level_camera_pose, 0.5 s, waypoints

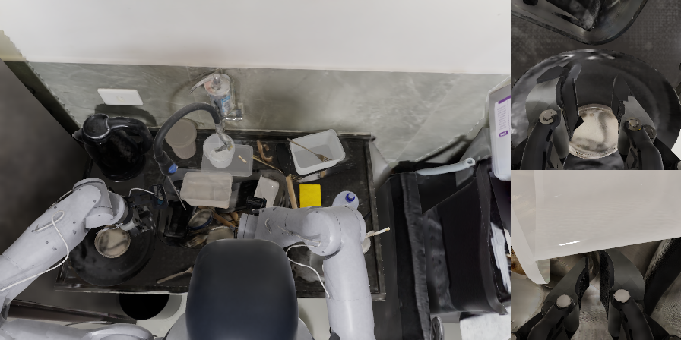R 0 1269 323, -2 98 19, 98 5 -17, 8. L -324 1039 300, 23 97 9, 38 -1 -93, 24. Camera 1173, 0 91 42, 100 0 0
R500817331498598519598505483008 L419760325523597509538499407024

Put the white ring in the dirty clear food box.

R503814328498598519598506483000 L419760325523597509538499407025
